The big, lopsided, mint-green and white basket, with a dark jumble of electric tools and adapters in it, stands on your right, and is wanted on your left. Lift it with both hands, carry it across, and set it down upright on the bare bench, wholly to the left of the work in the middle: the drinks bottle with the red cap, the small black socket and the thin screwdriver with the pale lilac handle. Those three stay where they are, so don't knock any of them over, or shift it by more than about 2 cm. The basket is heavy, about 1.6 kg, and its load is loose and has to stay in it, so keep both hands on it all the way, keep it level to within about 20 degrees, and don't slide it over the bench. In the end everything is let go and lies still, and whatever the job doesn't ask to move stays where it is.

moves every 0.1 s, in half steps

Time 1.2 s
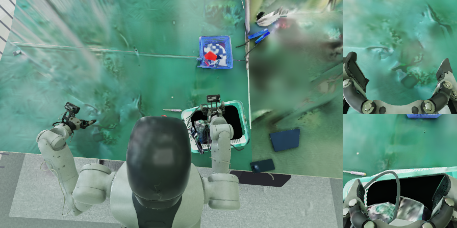C573 R558779353495558582600498507121e561773229 L381776335533562571590502457121e394759223

R508502496 L518498501492500498500
R514502491496500500500 L538498500486500497500
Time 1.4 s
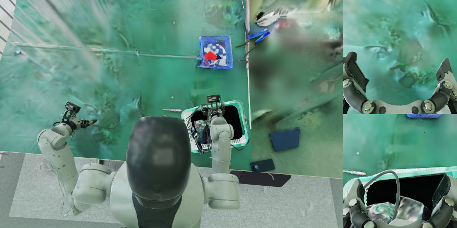C573 R559779352495558581600498508121e561773229 L383776335533564569591499458121e392758223

R525504483492500502491 L566492501478502497491e446464494
R533502480492498502491 L582492500470502495491e428452503
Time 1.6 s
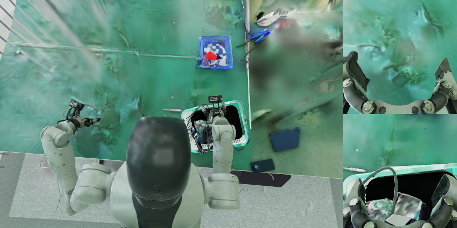C573 R561780350494561579600500508116e562773228 L389775335534569564591493459116e387755223

R545504476490500500486 L606492497462504500486
R551506472488500501490 L622490497456500502491
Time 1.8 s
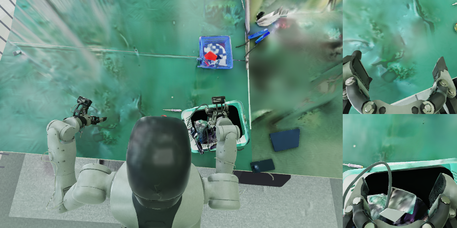C573 R565781348493564577600501509108e564773228 L400775334533578552592486462108e380751228

R555506470488500503485 L634476502456500502485e423444604
R557508467488500503489 L636472504456498504490e420426632
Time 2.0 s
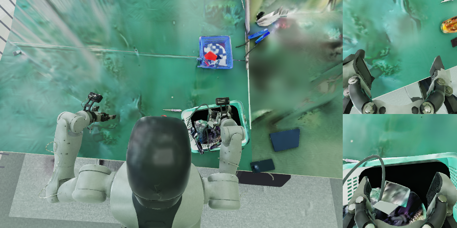C573 R570781345491567574600503509099e567772227 L413773334533586539592479467099e374746239

R557510467488500503485e547484484 L628476500456498510485
R559512465486500501490e555480483 L630472500458498508490
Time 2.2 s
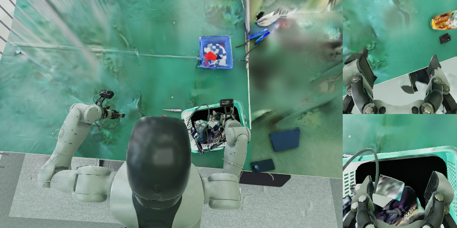C573 R574782341490569571599505510090e571770226 L427771334531592525593476473090e368737254

R562514465484500499485 L626468502460496508485e490388675
R559514467486500501489 L626468502458494510490e520384675
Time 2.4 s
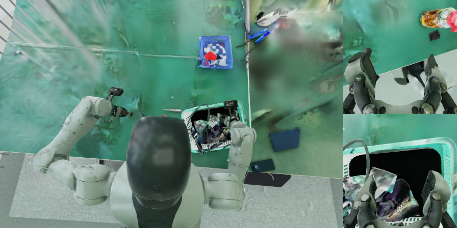C573 R580783338489573567599505510081e575768225 L438769333530594514594473477081e368729268

R557514467486500503484e555470480 L636464502458494508485e550386674
R557514465486500503489e567462475 L646460501456492508490e578392671
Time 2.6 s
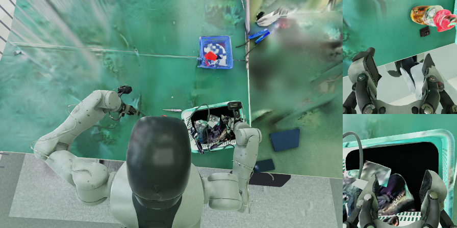C573 R585785335487576564599508510072e580766223 L450766333530595502594471483072e372722282

R560514465486500501485 L652458501460494508485e601410654
R559516465486500501490 L650460503468498505490e614432627
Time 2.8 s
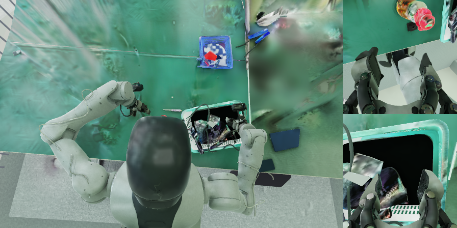C573 R590786332487579560599509510063e585763221 L466763332529595489595470489064e382714296

R557516467486500501485e553460480 L638470502478502499485
R557516467486500503489e561450475 L630482498484500493490
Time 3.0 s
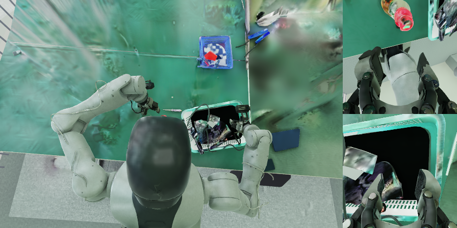C573 R595787329485581557599511510054e589760219 L479760332530594482594468492055e392711304

R560520463484500501490 L634498492490498490490
R559520465484500501495 L632510492498494492495
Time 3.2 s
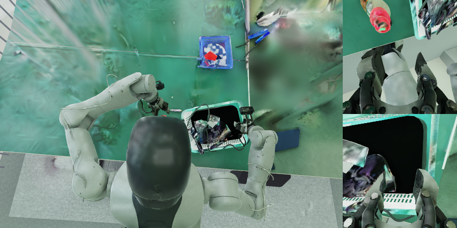C573 R600789325484584552599512510048e593756218 L493760331535591479593463494049e401708309

R553520468486498503500e543454486 L616542497508488498500e576426535
R553520468486498503500e549446482 L608568497516484499500e575466525
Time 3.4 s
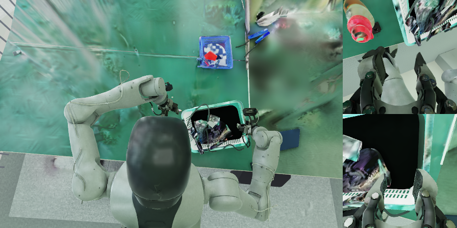C573 R605791322482586549598515510047e597752217 L505764331538591485592461497048e407702312

R556524463484500499500 L570600497524476503500
R553524468486500501500 L542616494530470505500
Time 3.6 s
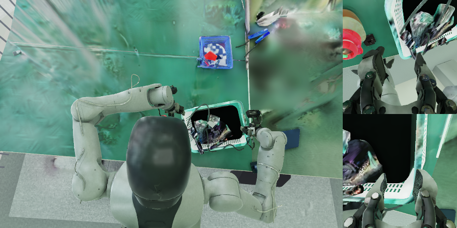C573 R610794319482588544598515509047e600748216 L512773333538592498592462503048e412703313

R541522474490500502500e534456494 L516610489530468507500
R533518480490500502500e538448492 L505598486532470509500
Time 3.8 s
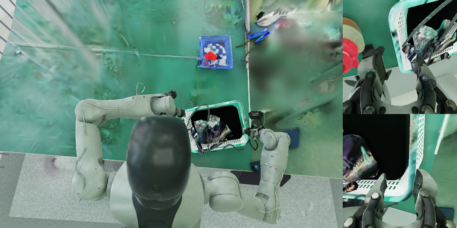C573 R613795317481589542598517509047e603745216 L513783333536593512592463509048e413708313

R527516481490500498500 L497578488528474509500
R519512487494500500500 L495562484522478509500
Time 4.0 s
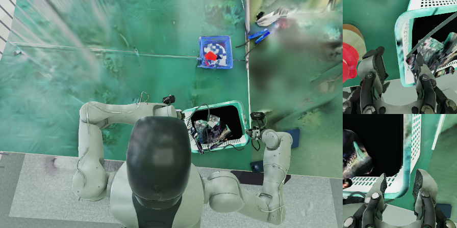C573 R616797315481590539598517508047e605741215 L513790333531592525593465514048e415714312

R512510491e518470497 L497540486512486505500e524510501
R510506494498498500500e522464497 L500524490508492504500e522484507
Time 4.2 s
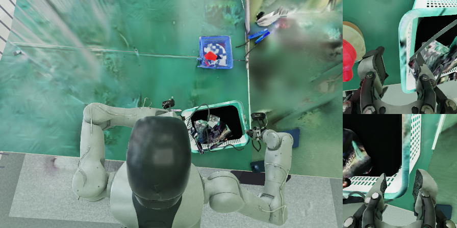C573 R616797315480590539598518509047e607739215 L513793331529591530592465517048e417716312

R508506492 L494508502506496504500
R504502498
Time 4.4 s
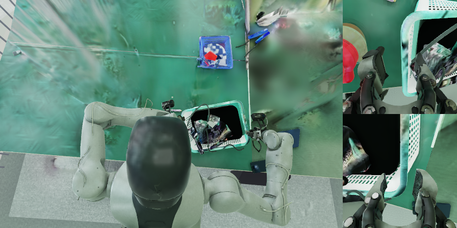C573 R617798314480590538598518509047e608737215 L512794331527591531592466517048e418714312

hold
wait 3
R502508504 L506510506
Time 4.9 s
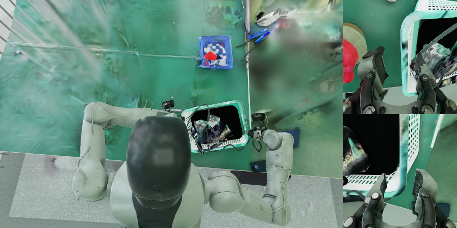C573 R617798314480590538598518509047e608737215 L513794332528591531592466517048e418715312

R504516510 L511520512
R503526514 L517534515e534488506
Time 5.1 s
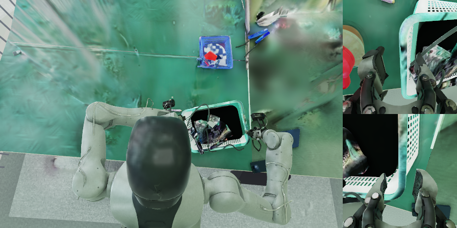C573 R618800316480590538598518509047e608737216 L514797333528591531592465518048e421714313

R501532516498498500500e513490519 L519544517500498502500e544484506
R495540516e511492524 L515548523
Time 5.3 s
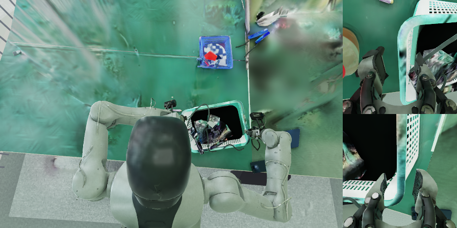C573 R617804317480590538598518510047e609736218 L516801335527591532592466518048e425713313

R495542518 L517552523502498502500
R493536514 L515550517
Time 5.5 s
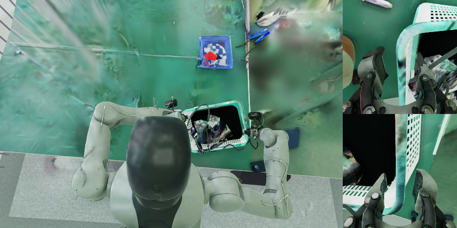C573 R617807318479590537598518510047e610736220 L517805337527591532592466518048e427715313

R495528512 L511544512e536500498
R496520510 L506530510e530488501
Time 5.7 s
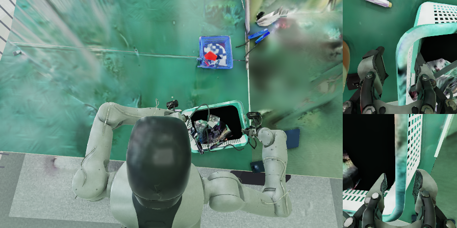C573 R616810320479591537598518510047e610737222 L519810338527591532592466519048e431715313

R498514508 L502518510
R500506504500500500460 L502508506500500500460
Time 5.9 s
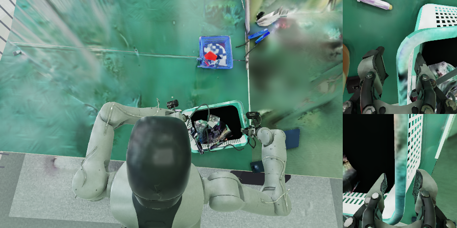C573 R616811320479591537598518510047e610737222 L519811339527591532592466519048e433714313

R500502502500500500460 L502504502500500500460
R500500500502500500465 L500502500500500500465
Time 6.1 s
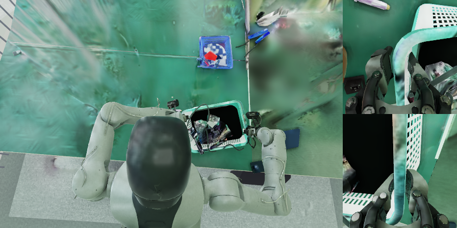C573 R616812320479591537598518510018e610737223 L520811339528591532592465519024e433714313

R500500500502500500483 L494506500500500502477
R500500500500500500483 L494506500500500502477
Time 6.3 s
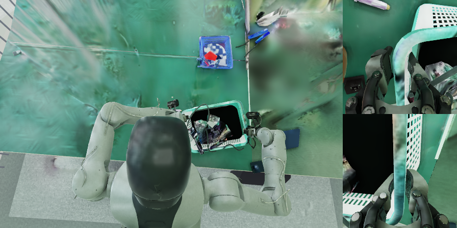C573 R616812321479590538598518510018e610737222 L520811339528591532592465519024e433714313

R500500500500500500483 L494506500500500502477
L494504500
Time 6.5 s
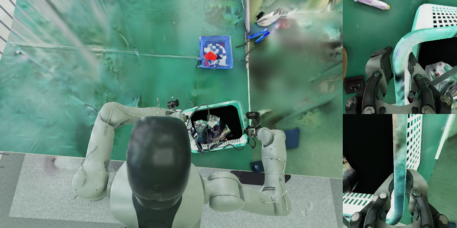C573 R616812321479590538598518510018e610737222 L520811339528590532592465518024e433714313

L494504500
L494506500
L494504500
L496504498
L496504498
L496504500
L496504500
R500490500 L496496500
R500482500 L496486498
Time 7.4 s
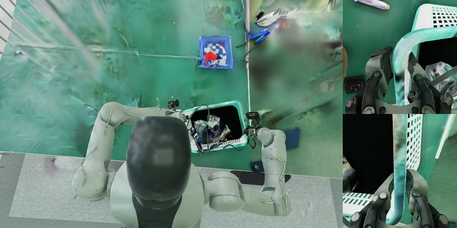C573 R615812320479591537598518510018e610737222 L520811338527591532592466518024e433714313

R502464502 L496468500
R504444510 L498450506
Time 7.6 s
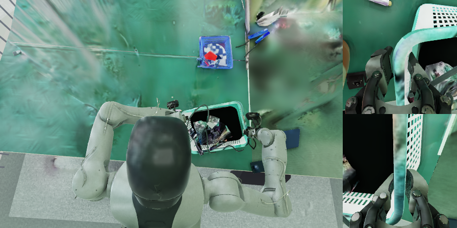C573 R615809318478591535598519510018e610737221 L519808337527591531592467519024e432712313

R507438516 L501444512e496452508
R507442516 L501448512e500448508
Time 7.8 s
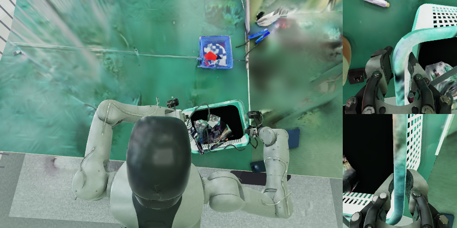C573 R615804319478591536598519510018e610735221 L519803337527591531592466519024e432709314

R507462512 L500466510
R508478510 L502482510
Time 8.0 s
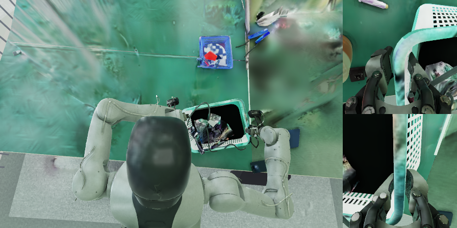C573 R615802319478591536598519510018e611735221 L519801338527591531592466519024e432706314

R506488508 L500492508
R506488510 L500494508
